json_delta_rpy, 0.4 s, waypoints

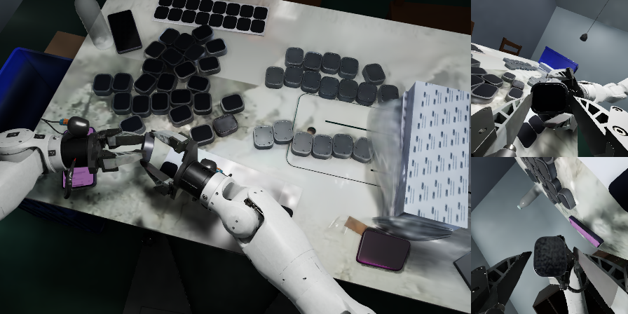R 416 204 126, 41 91 0, -59 26 -77, 82. L 417 213 135, 29 -95 -7, -81 -28 52, 60. Camera 111 -39 835, 41 7 -91, 16 -99 0

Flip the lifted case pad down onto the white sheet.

{"right": {"position": {"x": -0.7, "y": 1.0, "z": -0.3}, "rotation": {"roll": 0.1, "pitch": 0.0, "yaw": -0.1}, "grip": 0.46}, "left": {"grip": 0.60}}
